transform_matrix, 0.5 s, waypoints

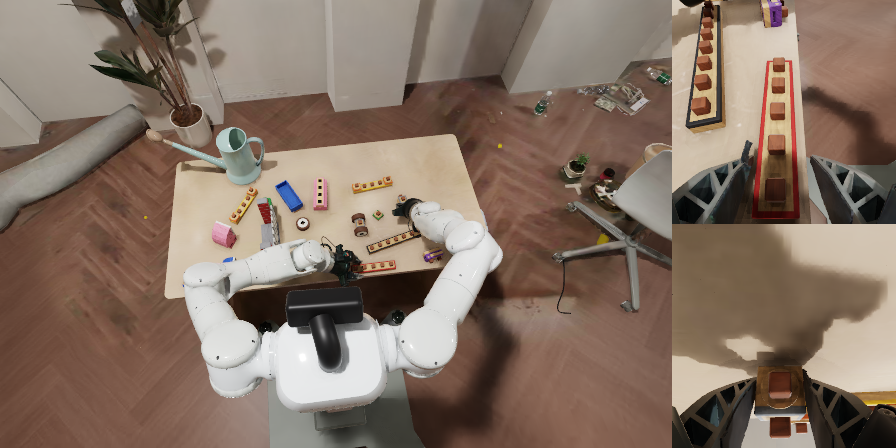R 608 -304 25, 68 15 -71, -19 98 2, 31. L 348 -110 19, 4 -71 -71, -100 -5 0, 45. Camera -138 -21 1304, 46 -1 -89, -6 -100 -2
right matrix: -0.705 -0.186 0.684 0.608 -0.117 0.982 0.145 -0.304 -0.699 0.022 -0.715 0.025; gripper: 0.031
left matrix: 0.039 -0.998 0.039 0.348 -0.706 -0.055 -0.706 -0.110 0.707 0.000 -0.707 0.019; gripper: 0.045

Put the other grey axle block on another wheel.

right matrix: -0.748 -0.032 0.663 0.602 0.127 0.974 0.190 -0.289 -0.651 0.226 -0.724 0.065; gripper: 0.000
left matrix: 0.033 -0.998 0.047 0.374 -0.702 -0.057 -0.709 -0.071 0.711 -0.009 -0.703 0.085; gripper: 0.046
